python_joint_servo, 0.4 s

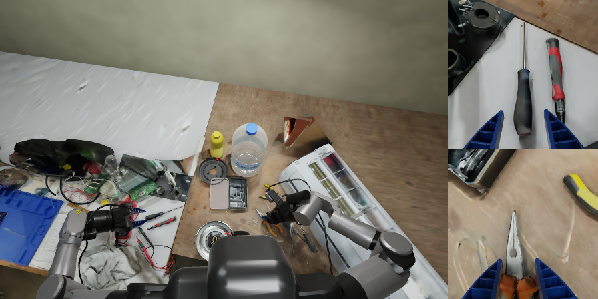R joints -36 -73 52 -114 -78 49 -80, 323 -176 27, 15 43 -89, 56 -78 -28, 32. L joints -6 72 -13 -68 -54 -72 14, 330 376 58, 25 -70 -67, -94 -34 0, 38. Camera 50 13 1150, 49 -1 -87, -3 -100 -1
right.servo_j([-0.627, -1.276, 0.910, -1.993, -1.358, 0.851, -1.389])
right.gripper.move(0.032)
left.servo_j([-0.111, 1.254, -0.227, -1.189, -0.935, -1.255, 0.249])
left.gripper.move(0.038)

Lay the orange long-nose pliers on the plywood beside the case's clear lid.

right.servo_j([-0.631, -1.236, 0.926, -1.966, -1.332, 0.849, -1.383])
left.servo_j([-0.058, 1.333, -0.168, -1.243, -0.883, -1.279, 0.216])
left.gripper.move(0.039)
